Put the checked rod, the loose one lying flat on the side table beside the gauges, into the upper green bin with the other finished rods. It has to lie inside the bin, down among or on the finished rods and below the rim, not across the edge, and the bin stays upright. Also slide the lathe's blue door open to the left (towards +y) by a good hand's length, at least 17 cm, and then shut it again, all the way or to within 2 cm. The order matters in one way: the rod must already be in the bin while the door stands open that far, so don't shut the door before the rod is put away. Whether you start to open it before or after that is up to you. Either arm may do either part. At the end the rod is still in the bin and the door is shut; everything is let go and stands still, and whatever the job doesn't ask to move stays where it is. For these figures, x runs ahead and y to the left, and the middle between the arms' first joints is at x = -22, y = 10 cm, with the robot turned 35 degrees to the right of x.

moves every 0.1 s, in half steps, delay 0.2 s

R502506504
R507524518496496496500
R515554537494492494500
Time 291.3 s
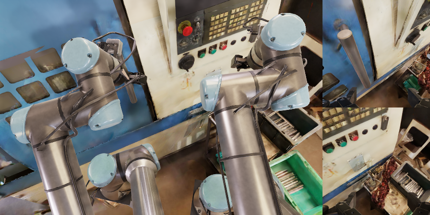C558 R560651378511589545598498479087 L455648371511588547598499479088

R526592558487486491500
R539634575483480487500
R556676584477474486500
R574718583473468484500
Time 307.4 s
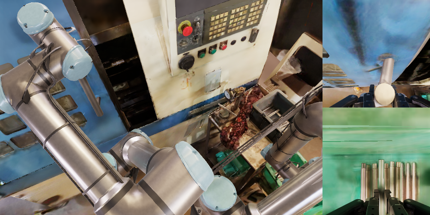C558 R636819319500600499463500593013 L406649383489596527592500539029

R502508502 L482500495
R502508502 L484500495
R502508502 L484500497
R500508500 L484500497
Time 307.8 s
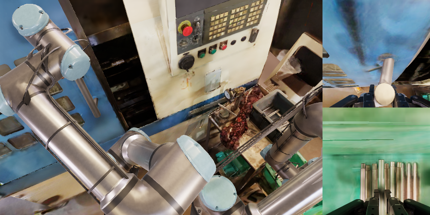C558 R636820319500600499463500593013 L403649381488596527592500539029

R500508500 L486500497
R500506500 L486500497
R500506500 L488500497
R500506500 L488500499
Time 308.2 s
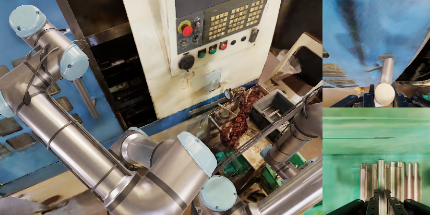C558 R636821319500600499463500593013 L402649381488596527592500539029

R500506500 L488500499
R500504502 L490500499
R500504502 L490500499
R502504502 L490500499
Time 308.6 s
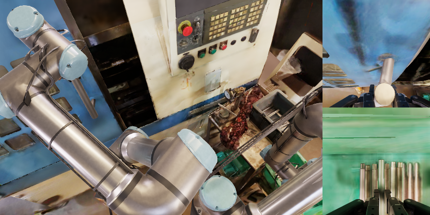C558 R636822319500600499463500593013 L401649380488596527592500539029

R502504500 L490500499
R500504500 L490500499
R500506500 L490500499
R500506500 L490500499
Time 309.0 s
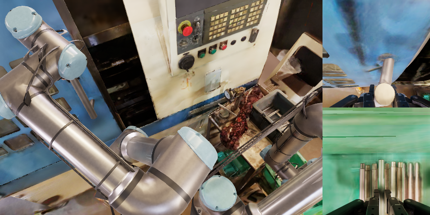C558 R636822319500600499463500593013 L400649380488596527592500539029

R500504500 L490500499
R500502502500500500523 L492500501
R500502502500500500523 L494500500
R502500502500500500523 L496500502
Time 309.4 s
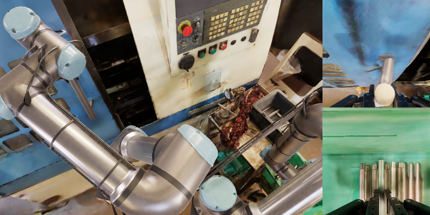C558 R636823319500600499463500593013 L399649380488596527592500539029

R500500500500500500523
R500500500500500500517
hold
hold
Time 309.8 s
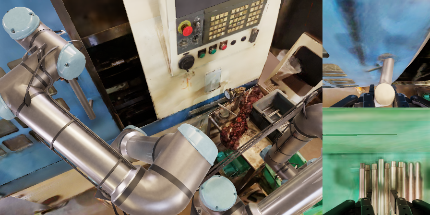C558 R636823319500600499463500593035 L398649379488596527592500539029

hold
R500488500 L508500505
R500478500 L521500511
R500466500 L531500514
R500468500 L531500514
R500464500 L535500516
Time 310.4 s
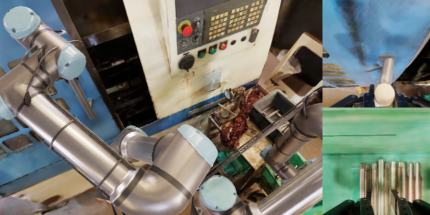C558 R636822319500600499463500593036 L399649380488596527592501539029

R500462500 L535500516
R500458500 L539500517
R500454500 L543500519
R500452500 L546500521
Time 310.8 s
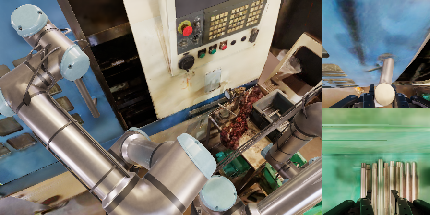C558 R636818319500600499463500593036 L403649381488596527592500539029

R500452500 L546500521
R500462500 L537500515
R500460500 L537500515
R500460500 L537500517
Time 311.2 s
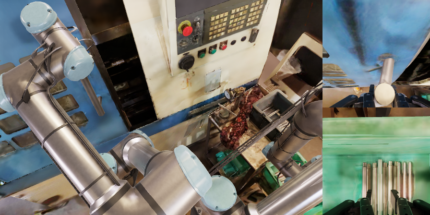C558 R636812319500600499463500593036 L408649384488596527592500539029

R500456500 L541500517
R500454500 L543500519
R500452500 L546500521
R500450500 L548500521
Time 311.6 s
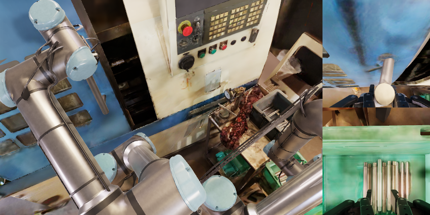C558 R636808319500600499463500593036 L413649385488596527592500539029

R500454500 L543500519
R500452500 L543500519
R500452500 L543500519
R500452500 L546500521
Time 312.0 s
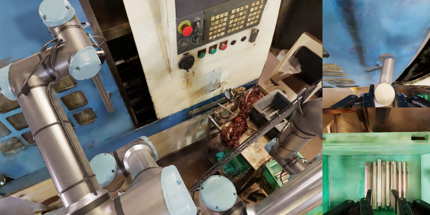C558 R636802319500600499463500593036 L418649388488596527592500539029

R500452500 L548500521
R498450500 L548500521
R498450500 L548500521
R498454500 L545500519
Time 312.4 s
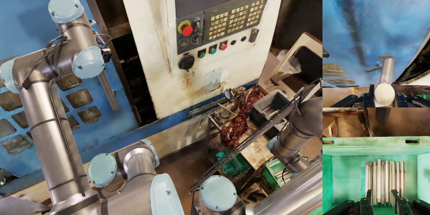C558 R636797319500600499463500593036 L423649390488596527592500539029

R500454500 L543500519
R500456500 L541500519
R500458500 L539500517
R500462500 L537500517
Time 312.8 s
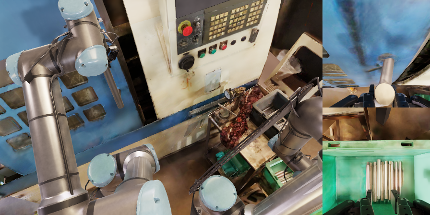C558 R636791319500600499463500593036 L428649392488596527592500539029

R500464500 L535500516
R500468500 L533500514
R500470500 L529500514
R498472500 L527500512
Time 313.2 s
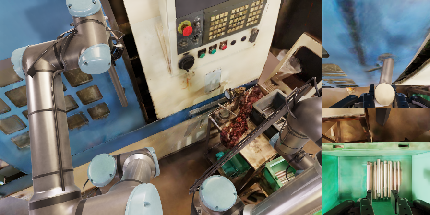C558 R636787319500600499463500593036 L433649394488596527592500539029

R498476500 L525500510
R498478500 L523500510
R500482500 L519500509
R500484500 L517500507
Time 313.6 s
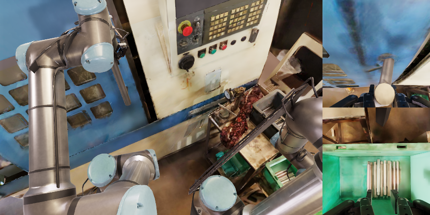C558 R636783319500600499463500593036 L436649395488596527592500539029

R500484500 L515500507
R500484500 L515500507
R500486500 L513500507
R500486500 L512500505
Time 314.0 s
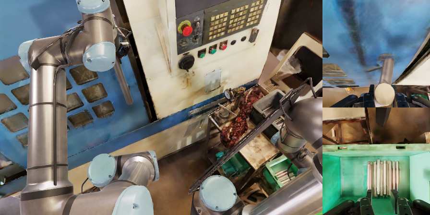C558 R636782319500600499463500593036 L438649396488596527592500539029

R500488500 L510500505
R500488500 L510500505
R498490500 L510500505
R498490500 L510500505
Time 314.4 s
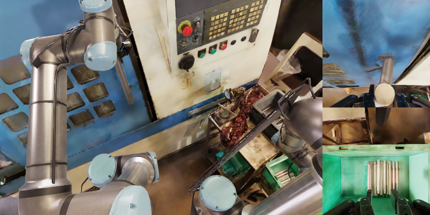C558 R636780319500600499463500593036 L439649397488596527592500539029

R498490500 L510500505
R500490500 L510500505
R500490500 L510500505
R500490500 L508500505
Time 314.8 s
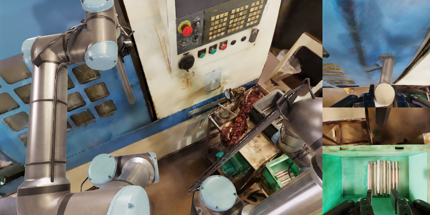C558 R636779319500600499463500593036 L440649397488596527592500539029

R500490500 L508500505
R500490500 L508500505
R500492500 L508500505
R500494500 L506500504
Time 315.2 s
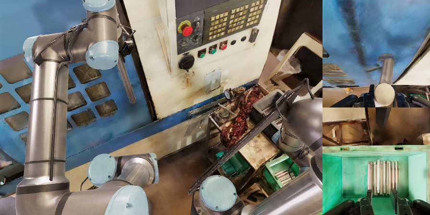C558 R636778319500600499463500593036 L441649397488596527592500539029

R500494500 L506500504
L504500502
hold
L502500502500502500540
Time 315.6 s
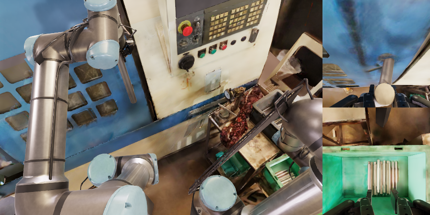C558 R636777319500600499463500593036 L442649398488596527592500539029

L502500502500502500540
L502498502500502500540
L502498502500502500540
L505486490500500500540
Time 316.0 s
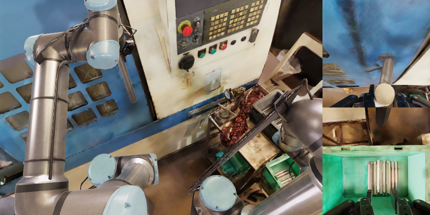C558 R636777319500600499463500593036 L442649398488596527592500539030

L510472477500500500540
L519450455500500500525
L526432436500500500519
L528428434500500500519
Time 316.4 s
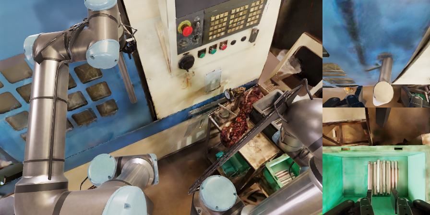C558 R636777319500600499463500593036 L443648397488596527592500538070

L528430434500500500509
L521450452
L514466469
L507482481
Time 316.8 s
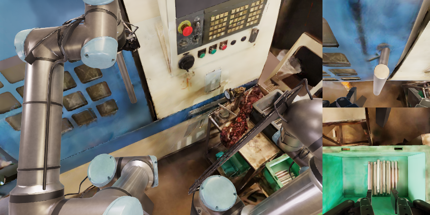C558 R636777319500600499463500593036 L446640389488596527592500538088

L503490492
L502494496
hold
hold
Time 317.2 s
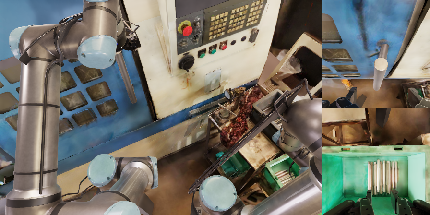C558 R636777319500600499463500593036 L447637387488596527592500538088

hold
hold
hold
hold
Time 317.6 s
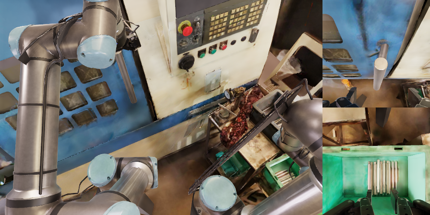C558 R636777319500600499463500593036 L447637386488596527592500538088

hold
hold
hold
hold
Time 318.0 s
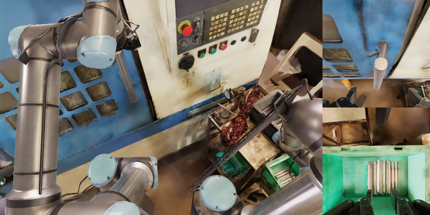C558 R636777319500600499463500593036 L447637386488596527592500538088

hold
hold
hold
hold
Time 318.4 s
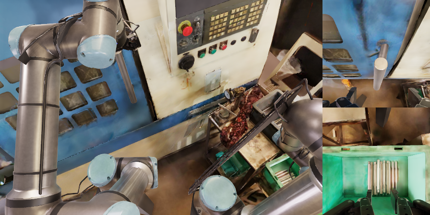C558 R636777319500600499463500593036 L447637386488596527592500538088

done
